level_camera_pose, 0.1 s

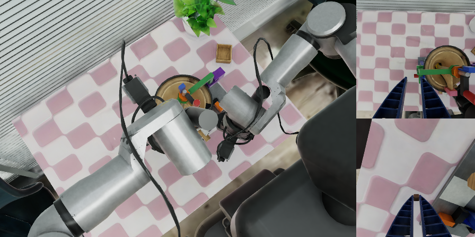R 171 1078 230, 0 100 0, -90 0 43, 10. L -71 811 208, -25 90 35, 78 -2 62, 24. Camera 1120, 0 97 25, 100 0 0
R543769308500600500410500543010 L482703302475590535578498562024

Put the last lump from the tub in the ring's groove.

R542757308500600500417500556000 L482703302475590535578498563024
